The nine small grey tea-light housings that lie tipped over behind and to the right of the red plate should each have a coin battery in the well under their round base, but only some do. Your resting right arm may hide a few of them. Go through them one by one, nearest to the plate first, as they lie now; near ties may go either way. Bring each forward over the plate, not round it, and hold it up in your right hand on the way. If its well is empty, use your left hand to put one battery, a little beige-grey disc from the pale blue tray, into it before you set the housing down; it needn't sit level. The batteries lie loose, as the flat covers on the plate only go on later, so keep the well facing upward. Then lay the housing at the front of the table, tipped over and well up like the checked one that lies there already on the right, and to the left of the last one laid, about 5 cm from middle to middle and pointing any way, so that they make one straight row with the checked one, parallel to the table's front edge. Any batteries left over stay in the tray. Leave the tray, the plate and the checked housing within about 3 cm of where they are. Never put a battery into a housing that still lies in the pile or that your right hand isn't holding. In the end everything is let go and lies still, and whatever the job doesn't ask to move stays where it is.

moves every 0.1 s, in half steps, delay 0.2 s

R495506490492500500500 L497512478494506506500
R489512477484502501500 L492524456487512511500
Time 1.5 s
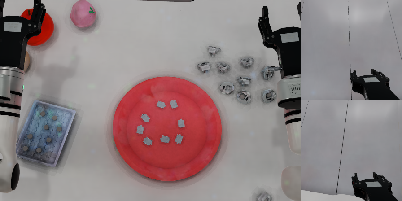C568 R567648357493489599599487505063e586613248 L441639359507480598600501493062e436609252

R491512473476502507500 L465530440481514517500
R493512474474502507500 L461534438479516523500
R495504482482502505500 L472524456485512515500e432474458
R493506482482502503500 L474522459485512515500e442474453
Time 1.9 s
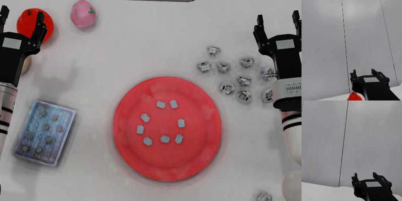C568 R564651353495504600599487506063e595611244 L442645348520493598598510480062e420604247

R491512477476502503500 L487540439479518519500
R491506483482502505500 L479528453485512515500
R491504481482502505478 L476524455485512517460
R489510475476502503478 L487530443479520519460
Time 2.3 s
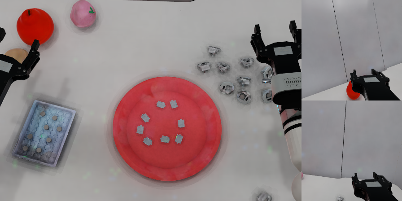C568 R563653349497518598599489505063e601610240 L438650339529505595594517470062e408597240

R491502483484502505486 L482520461485512515470e468468470
R489502483484502505500 L480516467487512515489e470468470
R491512477474504503500 L491534447479520519500
R485508475472502504500 L481532447475522525500
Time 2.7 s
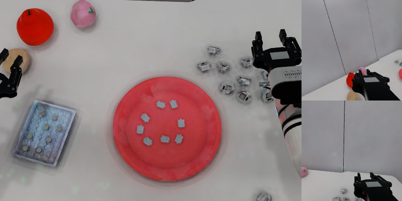C568 R561656345498533594599491505041e604608239 L438654331539519590588522457021e401588237

R485502475474502505500 L480522455477522525500
R487506475472504502500 L484518461479522525500e474438499
R485506475472504502500 L486518465477522525500e478442501
R485504477472502502500 L486522461477522525500
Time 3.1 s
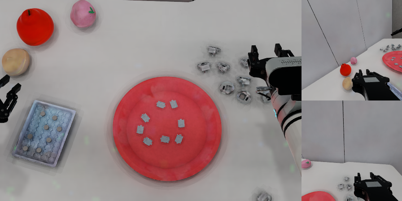C568 R559660338500553585600494504041e605605244 L435661321548541578576526440021e395577237

R487506477472502502500 L486518467477522525500
R489504479474504501500 L489510477479524523500
R487506477472504500500 L489506481479524523500
R487506481472502502500 L493504486481524523500e506448536
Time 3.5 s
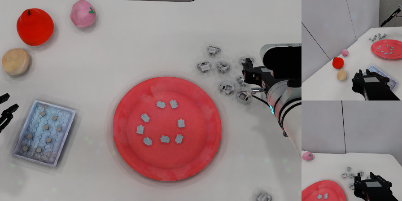C568 R556662333501570571600496503041e604601252 L433666312550562560561524424021e393566241

R491504485472502502500 L497502490481526523500e510452537
R499504486472504500500 L493508484479526525500
R497504488472504500500 L495504490481526525500
R497504490472504500500 L498500494481526523500
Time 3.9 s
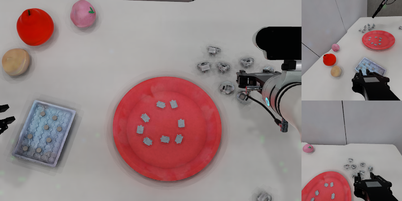C568 R553664327500584554600499502041e601596261 L432669307548579540545517412021e395557250

R498502492474506501500 L496504492481526523500
R502500498484504499500 L496502500491518516500
R502502498482504499500 L500502498489518513500
R499506490474504501500 L499506488479520519500
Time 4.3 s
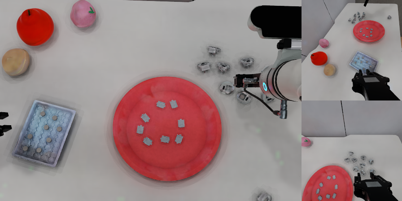C568 R552665325500592538600500500041e597591268 L431669305540589523529511405021e399552257

R496504494476504501500 L502504492483524519500
R496504492480504501500 L504504494487520513500
R498502496490502501500 L502504494492510506500
L504502500
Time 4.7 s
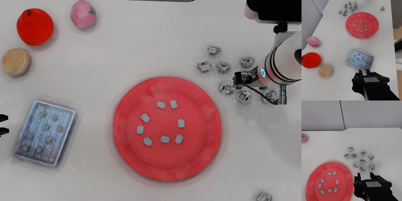C568 R552667323500598522600500498041e594588272 L430670303531595506517501401021e403551262

hold
hold
hold
hold
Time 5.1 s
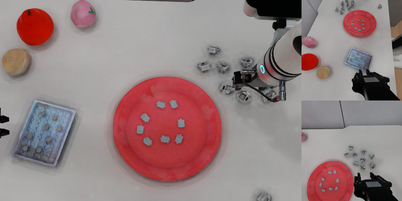C568 R552667323500598521600500498041e592588273 L431671303531595505515500401021e404551264

R498510504500502498500 L510506497500496502500
R493520510 L519512491500488504500
R489524511500502496500 L523514489500484504500
R489524511 L516514493500480504500
R487526509500502496500 L514516493500480504500
R489526509502504494500 L515518491500480504500
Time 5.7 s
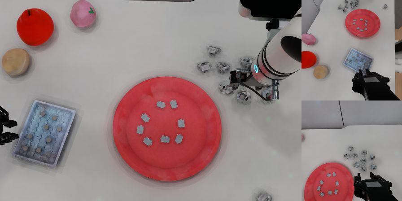C568 R550671325502598521600498496041e589589273 L435674301528596507528499404021e404551264

R489524509502504496500 L517520489498480504500
R489524511500502496500 L519522487498480504500
R491524512500502494500 L519520489500482504500
R489522509 L517520491500482504500
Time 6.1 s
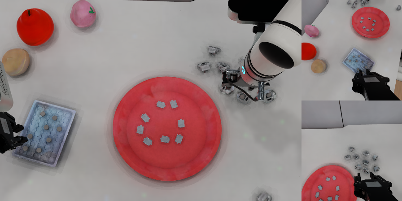C568 R549676327506597522600495493041e583591274 L438677300523597510544499410021e404553264

R490520507500502496500 L513520491498482504500
R493518510500504494500 L513520491498482504500
R492516508500504496500 L510518493500486504500
R494514506500502496500 L510516495500490502500
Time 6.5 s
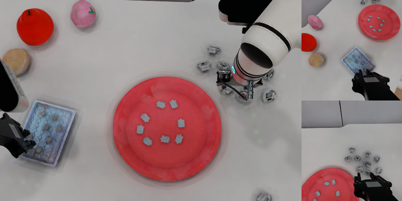C568 R547680329510597522599492491041e578591275 L440681298518598513559499419021e405555265

R496510504 L508510496
R496510504502502496500 L506512494
R496510506 L504514494e487530481
R494510506 L504514494e483536477
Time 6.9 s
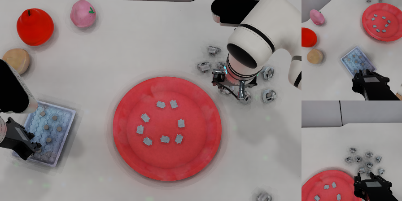C568 R546682330512597522599490489041e573591275 L442683298517598513562500422021e405558266

R496510506 L495518486
R498506502 L495514488
L502504498
hold
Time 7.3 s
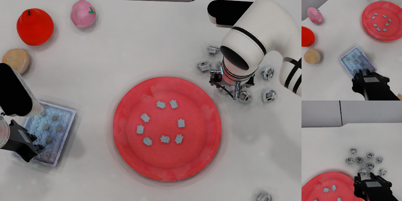C568 R546684331513597522599490489041e571592275 L442686297517598513562500422021e404562264

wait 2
R498504502 L508504504
R500506504 L515506511
R502508502 L519506513
R502508502 L521506515e502532494
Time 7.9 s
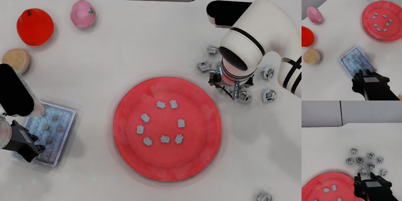C568 R545685332513597522599490489041e570592275 L443687298517598513562500422021e404564264

R500510502 L519506513e499538488
R502510502 L512514501
R502508502 L508516498
R502508502 L512512507
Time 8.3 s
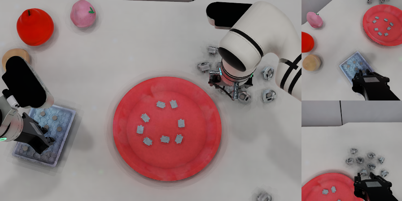C568 R545686332513597522599490489041e569592275 L447688301517598513562500422021e405568264

R500508502 L508508504e502524492
R500508502e490492505 L504506502e499524488
R502508504e490492505 L496510492
R506508506 L496508492
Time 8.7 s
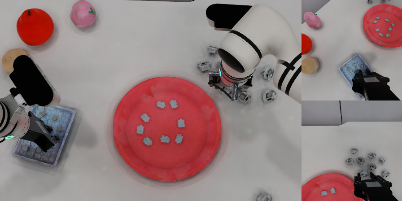C568 R545688332512597522599490489041e568592275 L449689303517598514562500422021e406572264

R506510504 L500504500
R502512502 L498504500
R502512502 L500504500
R500512502
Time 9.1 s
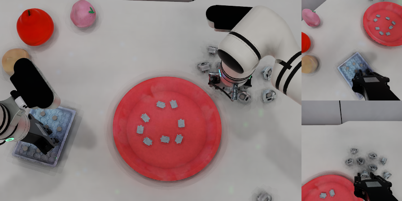C568 R546690333513597523599489489041e567592275 L449690302517598513562500422021e406573263

R498508500500500500477 L500504498500500502480
R498502500500500500477 L500502498500500502480e498512492
R500500500500500500485 L500500498500500500490e496510492
R500500500500500500488 L498504492498500500492
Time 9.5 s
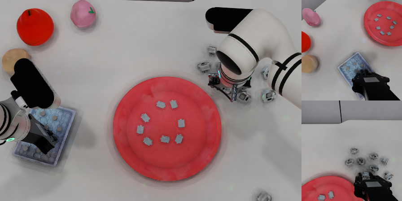C568 R546692333513597522599489489031e566592275 L449690303516598514562501422009e406574263

R500500500500500500488 L500500498500500500492
R500500500500500500488 L500500500500500500492
hold
hold
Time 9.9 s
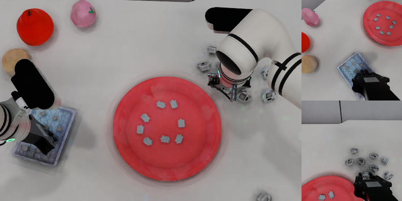C568 R546691333513597523599489489031e566592275 L449691302516598513562500422009e406574262

hold
R496478498 L502478502
R494454494 L504454502
R481442487496504504490 L522440507502510496492
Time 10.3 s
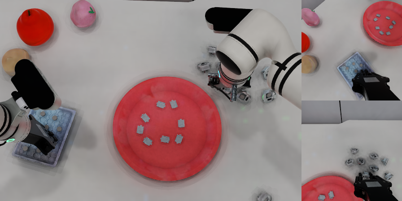C568 R546690333513597522599489489031e567591276 L449690301517598512562499422009e406573262

R471442478492508508490 L538438508504518492492
R455450472489512511490 L554446507505520490492
R452458467489516513490 L556454505504520492492
R467474478491512510490 L540470504502512494492
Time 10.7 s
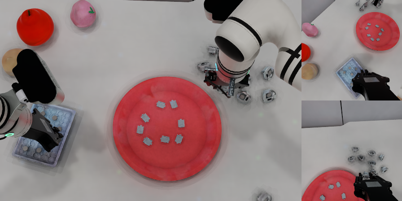C568 R540680328509598516598493484031e569588277 L457678301523597512554498416009e405568263

R465478478491510510490 L542472504502514494492
R456476466487516513490 L552468503502518492492
R465482476491510510490 L542474506504512494492
R467486478491510510490 L538480502502512494492
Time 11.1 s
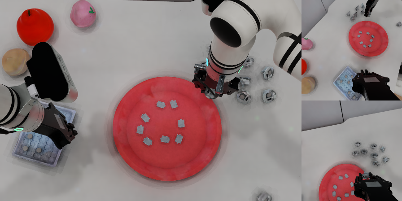C568 R532674322502600508596500473031e568586278 L467672302529595511544497410009e406566265

R460484470487516515490 L548476501502520492492
R454482465485518517490 L558472503503522488492
R460484468485518515490 L552474503503522490492
R461486472483518515490 L546478503503520490492
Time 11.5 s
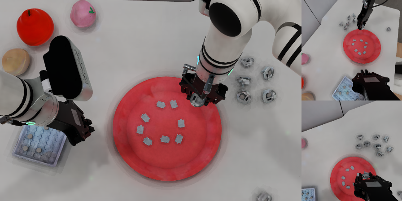C568 R524671317493600500593506464031e567586279 L475668302535593508532497405009e407565267

R465486474483520517490 L544478502505520488492
R469488476485520517490 L538482500503520490492
R473490477485518515490 L536484498503520490492
R475488481485518515490 L534484500503520490492
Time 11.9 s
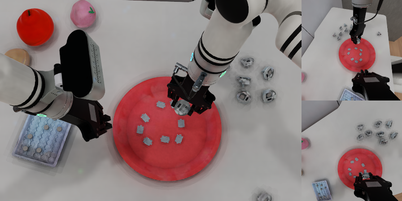C568 R516669311481598491586512450031e567586278 L484664302543590505517497401009e409567268

R477490483485520517490 L532486500501520490492
R481492483483520517490 L528488500501520490492
R483492487483520515490 L528486498503520488492
R483492489485520515490 L524488497503520490492
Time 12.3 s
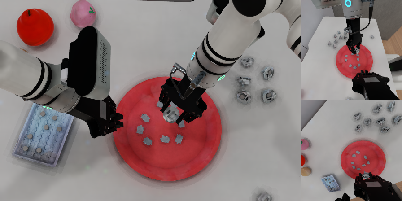C568 R511667307468593483577516438031e569588277 L490661302549587499501498400009e411570269

R485494489485520517490 L520492497501518490492
R487494489485520517490 L520492499500510494492
R488494491485520515490 L520490499
R494496496491512510490 L514492501
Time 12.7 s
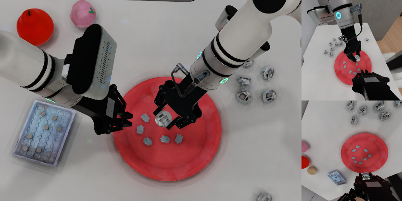C568 R507665304455587479566517426031e571590276 L493659302554584495490500401009e413572270

R494496496489512509490 L512494503
R490494495487518515490 L514494503
R490496493487518513490 L516492503
R492498494489512511490e516508493 L514492503
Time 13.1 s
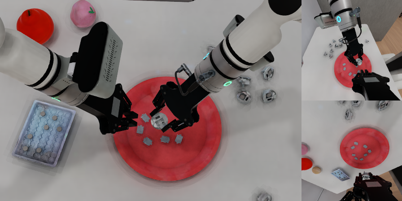C568 R506664303445580477556516419031e573593275 L496658302554584494490500401009e414572271

R490496495496506508490 L510494501
R504502502 L506496500
hold
hold
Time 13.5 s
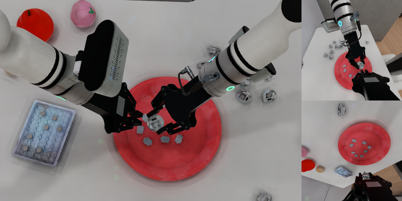C568 R504664302440576477550514415031e576594273 L497657301554584494490500401009e415571272

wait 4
L514506499
L530510498
L540510496
L538510496
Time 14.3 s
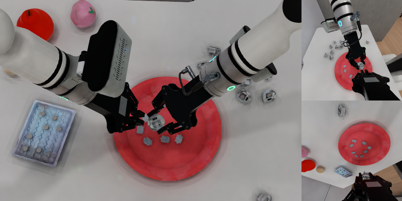C568 R504664302440576477550515415031e576594273 L500658301554584495490500401009e417572273

L532512496
L526510497
L516506499
L508502498
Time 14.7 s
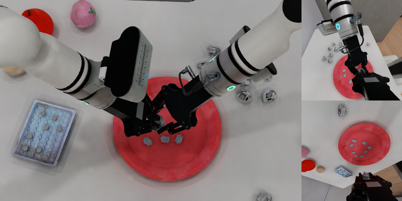C568 R504664302440576477550515415031e576594273 L506660301554584494489500401009e420574275

L502502500500500500514
L500500500500502500507
hold
hold
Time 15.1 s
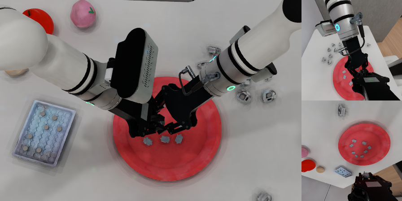C568 R504664302440576477550515415031e576594273 L507661301554584494489501401017e421574275

hold
hold
L496488502
L490476501
L474448505
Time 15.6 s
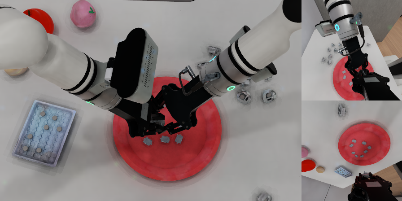C568 R504664302440576477550515415031e576594273 L507660300554584494489500401016e421573275

L464428506
L471452508
L484486505
L494500500
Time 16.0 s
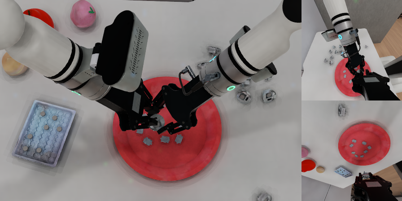C568 R504664302440576477550515415031e576594273 L503649301554584494488501401016e417568275

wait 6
R521508485502496492490 L472512502500496502500
R542516468507494486490 L446524503498492504500
R554520459509492482490 L432530506498488506500
R557520455511490483490 L434530506500488506500
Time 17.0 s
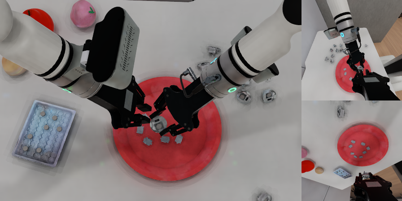C568 R508665299444580478553514416031e579596271 L498651301553585495491500400016e414567273

R550516461511490487490 L444526507500490506500
R550518461509490484490 L442526505500490506500
R554520459509490480490 L434528506500490506500
R544516464509492484490 L442524505500492506500
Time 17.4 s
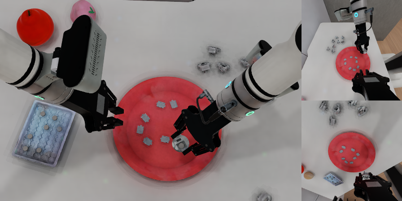C568 R519669291455587481559513420031e587600265 L486656302550587498498498400016e409567268

R542514468509492484490 L444524505500490506504e483492485
R546516466511490483490 L438526505500488506500
R538512472509492484490 L443522509500490506500
R538512472509492482490 L446522507500490506500
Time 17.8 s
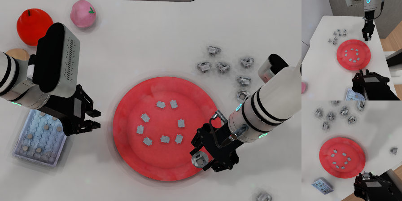C568 R528672285468594485565510425031e592602262 L474662303546589500505498400019e405567264

R542516468511488479490 L438526505498488508500
R527510475507492486490 L454520503498490506500
R525510479509492486490 L462518504500492504500
R535516478513490479490 L452522503500490506500
